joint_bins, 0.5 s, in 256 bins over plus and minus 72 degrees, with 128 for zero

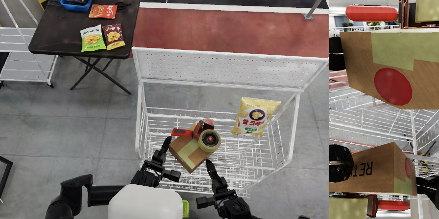R joints -14 -73 76 -127 24 45 -30, 385 -243 64, 90 27 -35, 33 11 94, 0. L joints -41 24 -93 -102 -30 62 9, 500 -58 73, 88 -37 -30, -28 12 -95, 0. Camera 60 -40 1218, 47 1 -88, 2 -100 0

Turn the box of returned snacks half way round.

126 124 117 145 129 98 134 0 131 134 117 113 120 134 128 0
